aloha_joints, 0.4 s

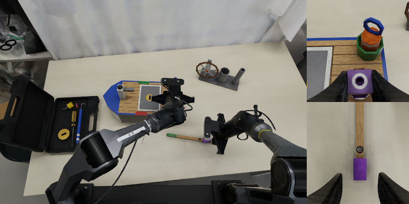R joints -7 89 -34 23 40 -99, 220 -254 70, 5 26 -97, 98 -19 0, 41. L joints -57 126 -103 46 52 -77, 385 -91 162, 69 -5 -72, -7 -100 0, 26. Camera 0 -11 866, 45 0 -90, -3 -100 -1
[-0.998, 2.207, -1.795, 0.799, 0.902, -1.346, 0.26, -0.128, 1.545, -0.586, 0.404, 0.703, -1.729, 0.41]

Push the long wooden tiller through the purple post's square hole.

[-0.997, 2.217, -1.776, 0.813, 0.880, -1.365, 0.00, -0.128, 1.545, -0.586, 0.404, 0.703, -1.729, 0.40]
